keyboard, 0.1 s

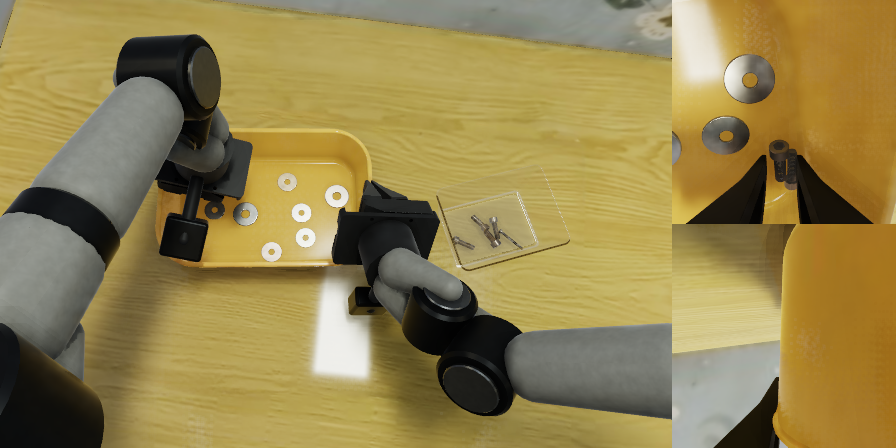R 75 591 215, -10 57 82, -99 -13 -2, 3. L -133 638 236, -26 97 4, -96 -26 13, 19. Camera 656, 6 96 28, 100 -6 0

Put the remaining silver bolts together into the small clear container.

R> x3 L> d1 x1
